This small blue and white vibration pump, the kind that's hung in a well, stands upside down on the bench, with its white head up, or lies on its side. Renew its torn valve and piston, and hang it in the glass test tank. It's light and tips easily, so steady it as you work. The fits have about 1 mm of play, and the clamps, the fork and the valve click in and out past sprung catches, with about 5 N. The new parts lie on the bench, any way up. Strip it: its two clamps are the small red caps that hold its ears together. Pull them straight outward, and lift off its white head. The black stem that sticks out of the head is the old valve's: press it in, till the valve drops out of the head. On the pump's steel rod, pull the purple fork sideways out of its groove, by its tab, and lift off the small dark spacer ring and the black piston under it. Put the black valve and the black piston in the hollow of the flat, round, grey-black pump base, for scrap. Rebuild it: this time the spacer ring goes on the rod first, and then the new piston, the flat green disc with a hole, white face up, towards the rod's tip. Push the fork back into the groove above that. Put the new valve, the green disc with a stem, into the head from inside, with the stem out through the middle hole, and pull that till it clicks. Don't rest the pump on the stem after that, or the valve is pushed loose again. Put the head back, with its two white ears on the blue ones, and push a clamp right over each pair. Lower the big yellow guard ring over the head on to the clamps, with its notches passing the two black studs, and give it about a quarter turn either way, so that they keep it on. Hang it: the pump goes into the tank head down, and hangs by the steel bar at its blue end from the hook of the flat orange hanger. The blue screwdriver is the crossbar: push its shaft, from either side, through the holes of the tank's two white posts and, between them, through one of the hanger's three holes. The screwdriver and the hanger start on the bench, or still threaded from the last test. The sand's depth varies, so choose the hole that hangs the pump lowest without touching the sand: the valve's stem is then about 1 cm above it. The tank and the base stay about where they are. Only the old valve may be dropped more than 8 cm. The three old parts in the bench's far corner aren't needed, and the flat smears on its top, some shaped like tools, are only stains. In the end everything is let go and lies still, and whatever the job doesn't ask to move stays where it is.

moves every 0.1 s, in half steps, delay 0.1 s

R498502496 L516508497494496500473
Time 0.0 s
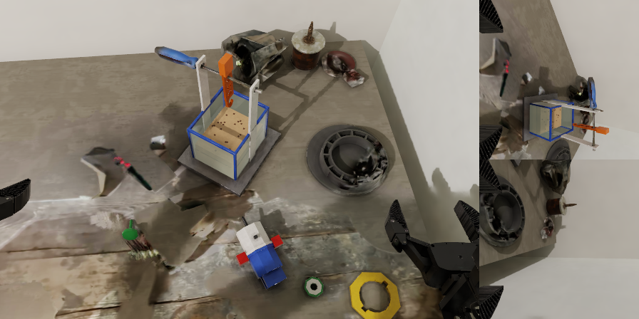C560 R581660321500528596600502500106e572651175 L416627318545557569585497447105e388618203

R497504492 L534518494490490501473
R491512481496500500500e533488480 L571530489480484503477
R488516473492500499500e544484475 L595542482472478502488e489494573
R482522463490498497500 L614550477466474504500e453422541
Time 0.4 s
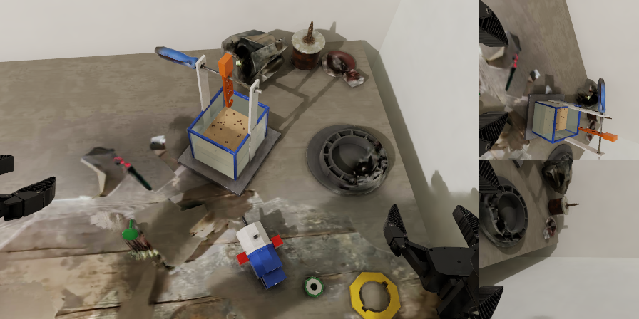C560 R580662319500529596600502499106e575650173 L424631317538563568590492456080e389620210

R477526454490500499500 L631566465456468505500e439382536
R475530448488500499500e525476458 L646586451444460504500e438358558
R475530448488500499500e535472460 L650608438434452504500e446340595
R475532448488498499500 L649626426426448505500e463314636
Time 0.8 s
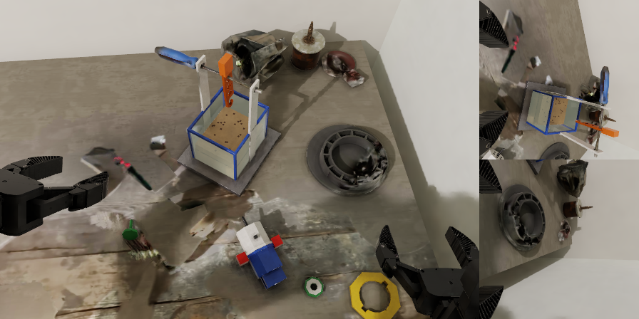C560 R576667310501536593600501499106e578646165 L443634318531569565594488467079e383607218

R471532448488498501500 L632630420427454507500e499286672
R484518467492500499500 L578604435445466510500e517334639
R484518467492500499500e523482481 L574594443453468513500e565320665
R481524457490500499500e526476474 L591578456459472509500
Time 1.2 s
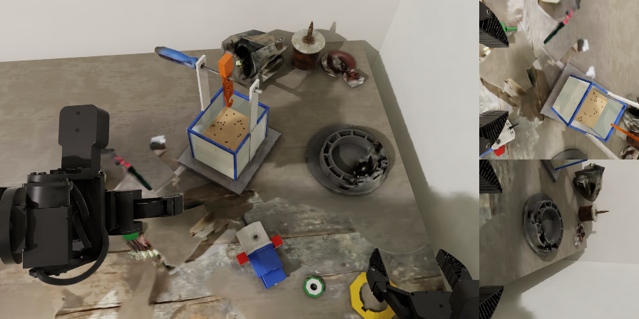C560 R572672301501543590600501499106e580641159 L465650310518588544598482498079e383578242

R473532448488498499500 L603568465463476508500e633416667
R473530448488500499500 L606562471466478506500
R475528448488500499500 L610558475466476502500
R475528450488498499500e512474475 L612554477468474502500e598590589
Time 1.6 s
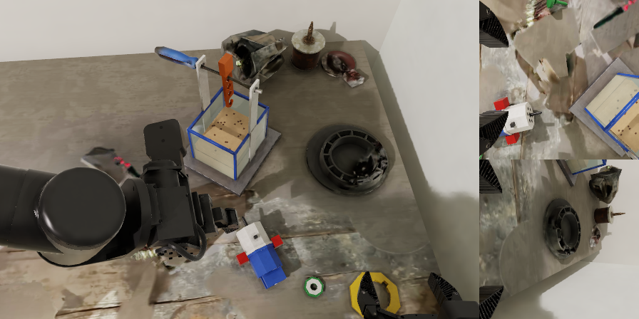C560 R568677292501549587600500498106e583637153 L485663303507598520597489522079e407563273

R481524459490500499500e515478481 L610554479470474502500e576646565
R482520465492500499500 L614558471466474498500
R487512477 L588542476474480498500
R493508486496500500500 L559528484482486499500e545574511
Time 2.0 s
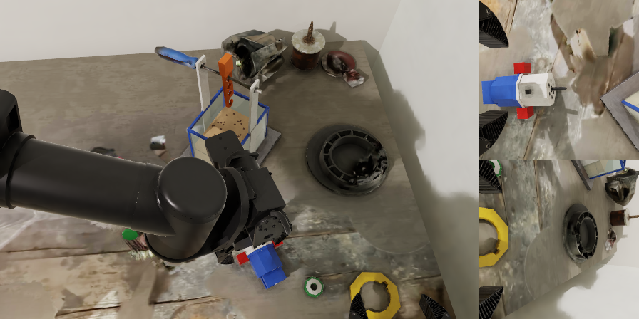C560 R564682284501555584600500499106e584633150 L506674299503600499591498541079e424583286

R496502494 L528514494492494499500e520540501
R496500498 L510504497
hold
hold
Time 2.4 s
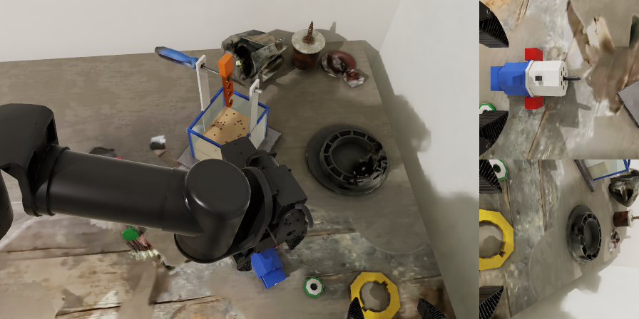C560 R563683283501556583600500499106e584633149 L511676297503600494589500545079e429591287

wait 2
R500514506 L500520500498498500500
R501528512 L500540498
R501542520 L498558494
R498550526 L499566492e503566486
R498544524 L499560492e501570482
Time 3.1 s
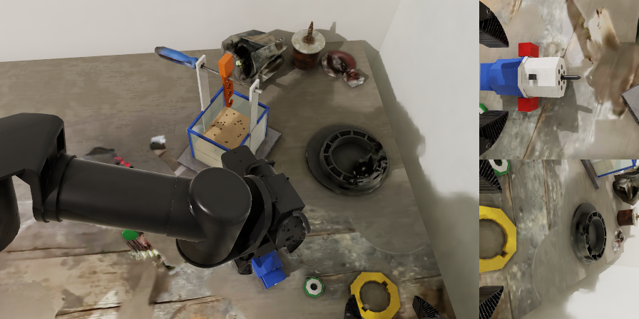C560 R564689285502556583600499498106e583635152 L512684298503600494589500546079e430595286

R499534520e511514523 L501552488
R499518510e511506513 L500528496
R500506504 L502510498
hold
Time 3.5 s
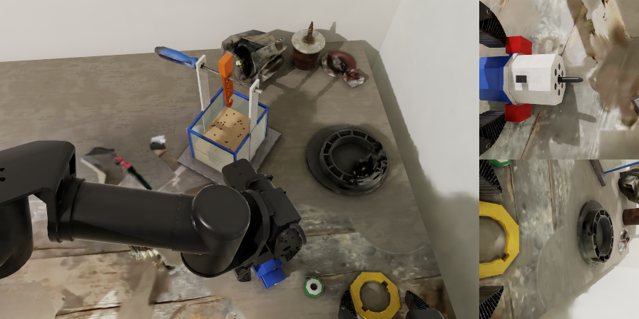C560 R563695288502556583600500498106e584638155 L512692297503600493589500546079e430604284

hold
hold
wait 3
R500502500500498500460 L500500498500500500460
R500500500500498500460 L500500498500500500460e496512496
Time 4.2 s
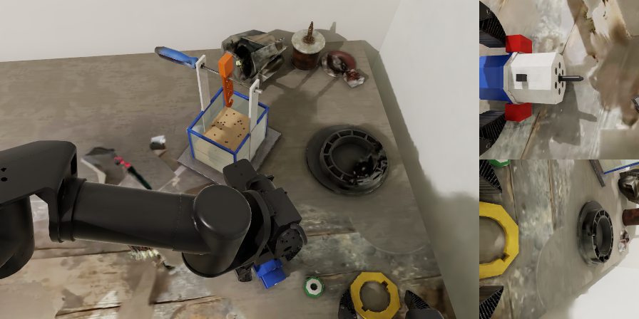C560 R563695288501556583600500499104e584638156 L512692297503600493589500546075e430604284

R502500502500500500460 L500500500500500500460e496512496
R502498502500500500460 L500500500498500500460
R502498500500500500460 L498500502498500500460
R502498500502500500460 L498500502500500500460
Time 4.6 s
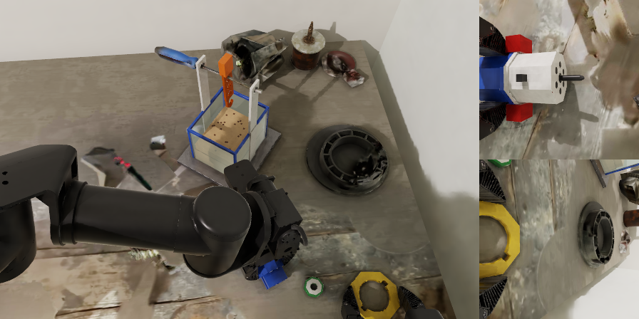C560 R563695288501556583600500499090e584638156 L512692296503600493589501545052e430605284

R502494500 L498480502
R500492498 L498462502
R500478500 L500440506511508493490
R502466502 L497430512519518487490
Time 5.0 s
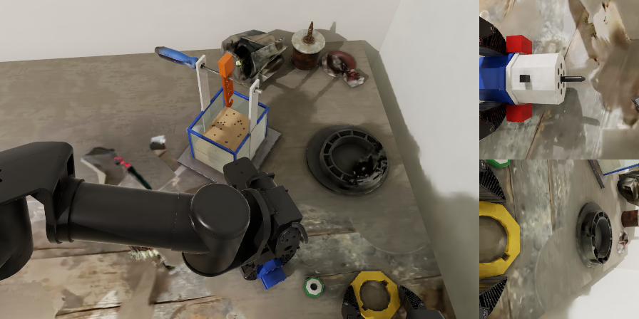C560 R563694288501556583600500499090e585638156 L511688296503600494590500544052e428603284

R504470524500498500490 L491454513529532482490
R503478544 L491480517538540478490
R500482562502496500490 L482496507537542480490
R494488566502494500490e512532563 L482494507538544478490
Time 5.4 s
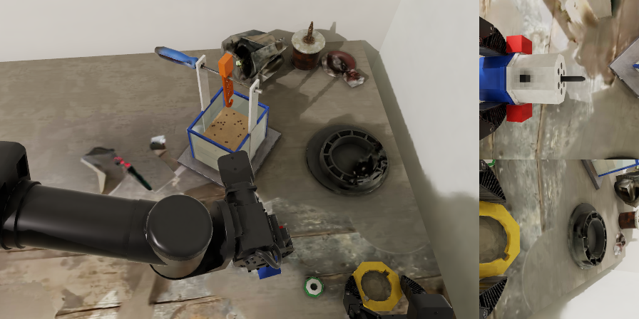C560 R563690294499557582600500501090e585641161 L510681299518597514596480518052e416598280

R488494565502494500490e512530565 L481494509538542478490
R482496563502492500490 L481494511538540478490
R472498558502492500490 L484494507538542478490
R464496554502492500490 L481494509538542478490
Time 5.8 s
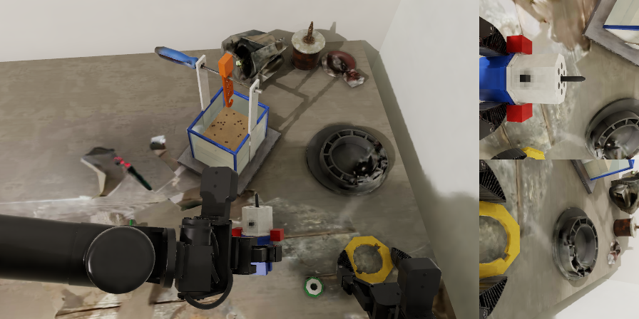C560 R560689306495556582600500506090e587647174 L508680301542585531591464478052e402595270

R457496549502492500490 L481496511538540478490
R455496547500492500490 L479496513538540478490
R451498543500492502490 L477500511535540480490
R449496543502492502490 L477500513535538480490
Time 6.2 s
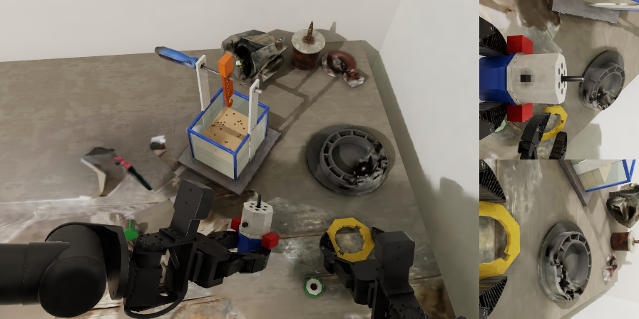C560 R552689316491556582599500512090e585651185 L506679303567566535570461440052e392594260

R448500535500492500490 L481496515538538478490
R446498532500492500490e501506550 L479498515538538478490
R454498527502492500490e507502543 L479498513538538478490
R464500522502492500490 L481500515538540478490
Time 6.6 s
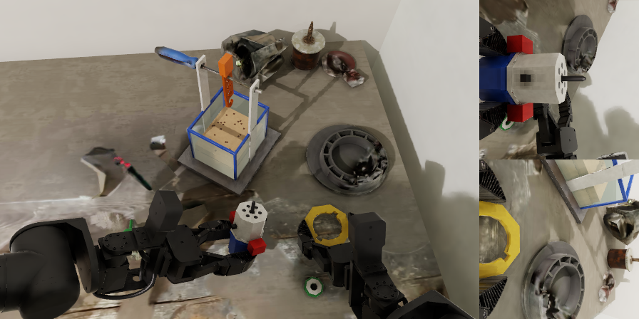C560 R542689322486556581599500517090e583653194 L502678304586544527541473413052e390597255

R477508513 L485498513538540476490
R485512509 L483498515538538478490
R492518503 L487512513529528484490
R494518502e516496507 L493524516519516489490
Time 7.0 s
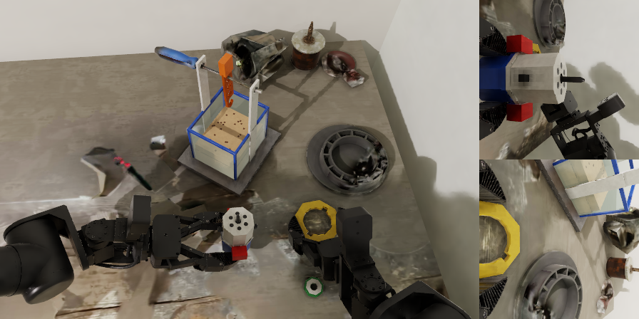C560 R538692325484556581598500519090e583653198 L499678305597525508510494401052e396604260

R496516500e520496507 L497532508508508495490
R502514500 L499530508
R500506500 L502512506
L504496506
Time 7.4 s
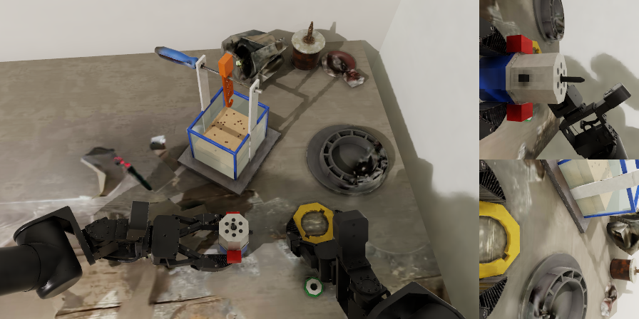C560 R537695325484556581598500520090e585652198 L498685306597522504504499400052e402612262

L504488506
L504488506
L502492504
L502492504
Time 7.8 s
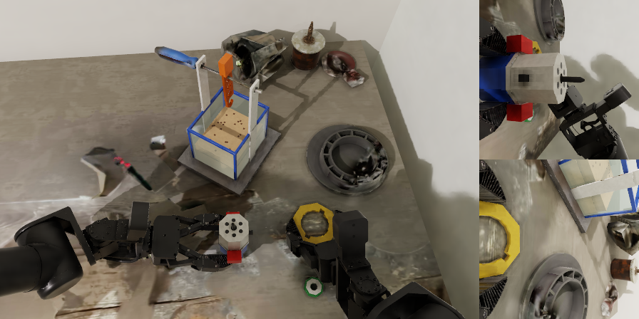C560 R537695325484556581598500520090e585652198 L498685306598522504504499400052e402612262

L502492504
L502492504
L502494502
L502496502
hold
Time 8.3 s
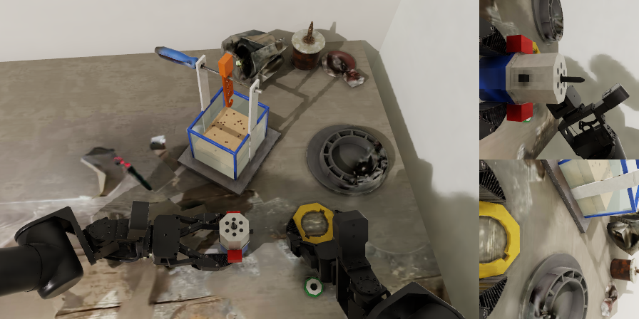C560 R537695325484556581598500520090e585652198 L499684306598521504504499400052e402612263

hold
L500502502
L500506504502498498490
L500512502
L500510500
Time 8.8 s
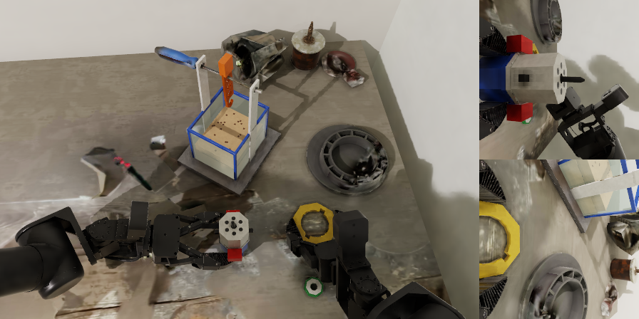C560 R537695325484556581598500520090e585652198 L499685307598520505505500400052e403613263

L500508500
L500510500
L500510498
L500510498
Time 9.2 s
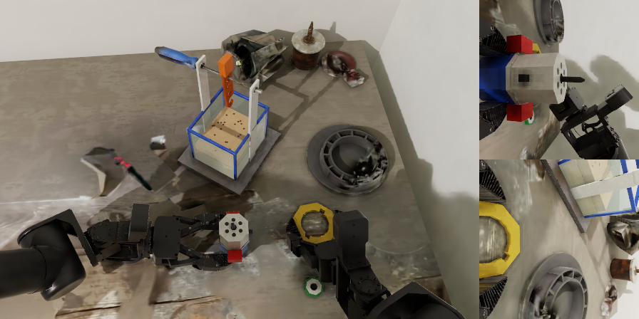C560 R537695325484556581598500520090e585652198 L499686307598520505505500400052e404615263

L500510500
L500508498
L500506498
L498506498
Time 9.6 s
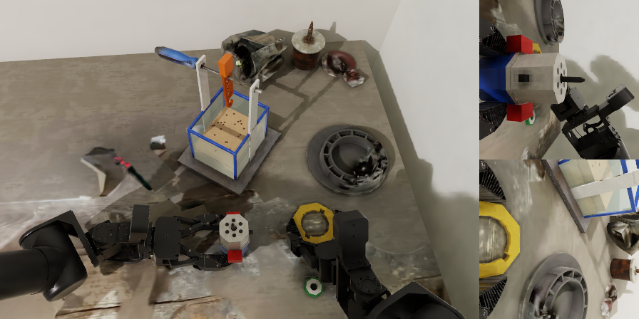C560 R537695325484556581598500520090e585652198 L499687307598519505505501400052e405616263

L498506498
L498506498
L498506498
L498506498
L500500500
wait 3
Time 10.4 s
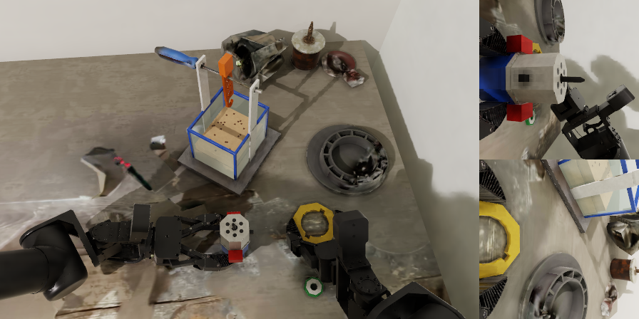C560 R537695325484556581598500520090e585652198 L499687307598520505505500400052e405615263

hold
R500500500500500500515 L498500500500500498540
R500500500500500500515 L500500500500500498540
R500500500500500500513 L500502500500500500540
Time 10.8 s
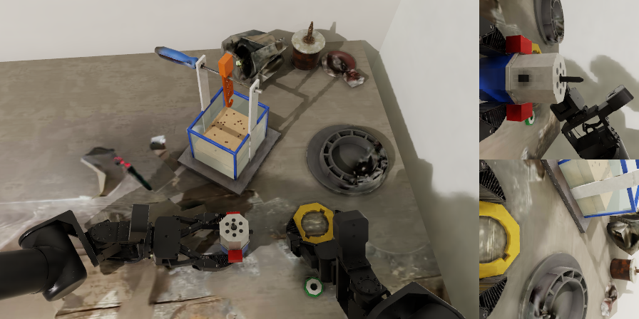C560 R537695325484556581598500520093e585652198 L499687307598519505505500400063e405616263

R500500500500500500507 L502502498500500500532
L502502498500500500518
L500502498500500500510
hold
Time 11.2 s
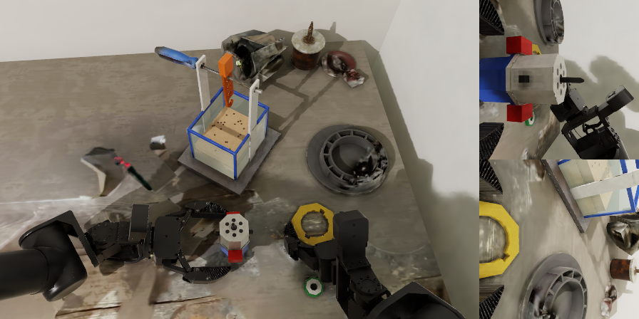C560 R537695325484556581598500520104e585652198 L499687307598519505505501400103e405616263

hold
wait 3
R500496498 L498478500
R500492494 L496456500
R503482488 L490420501
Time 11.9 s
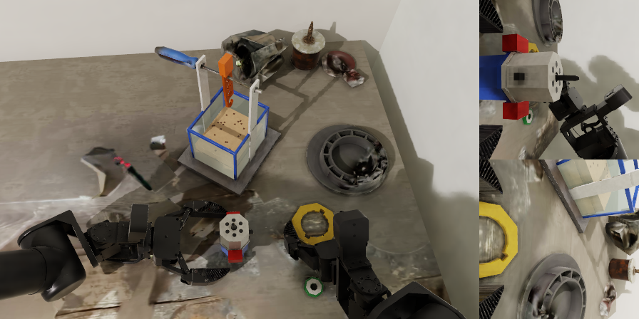C560 R537694325483555582598500520104e585652198 L499684307598519505505500400105e403613262

R505474484 L490396499
R505464478500498500500 L490380503
R506460470 L490380499
R507472458506492502472 L490398497494488506460
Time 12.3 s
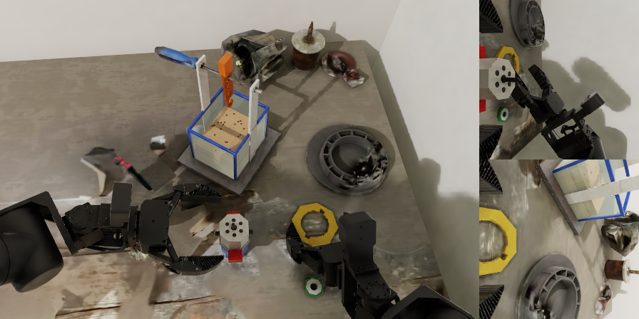C560 R538687321482556581598501521104e588651195 L496664307598520505506500400105e392599256

R502486446510484505472e560470444 L492414495483472513460
R496504434510480505477 L497438486475460516460
R484504435512478505489 L501454482471454520460
R472512436510478505500 L502468470466454522473
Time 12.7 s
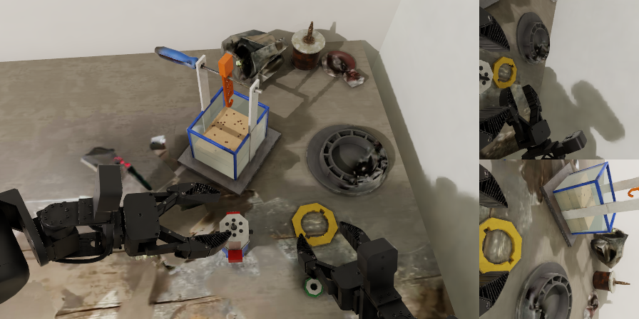C560 R537683311471548583595502532078e598646186 L493651307591534525531487406064e381588241

R464510439510478507500 L500472466466456522483
R457512447510478507500 L501488460462458524493
R453514453510478507500 L503498460462460526500
R446514462510478507500 L507510458462464528500
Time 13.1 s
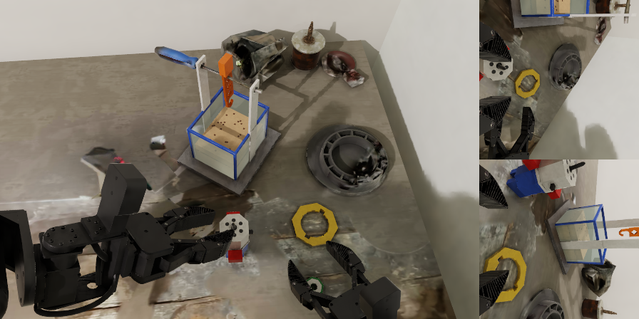C560 R529683301455538581588503548077e604641178 L492650301569559542566472430044e379585234

R442514470510478507500 L509518458460466527500
R439512482512478507500 L512528467460466529500
R438508494512478507500 L516532475460466531500
R439508506510480507500 L517538483458466531500
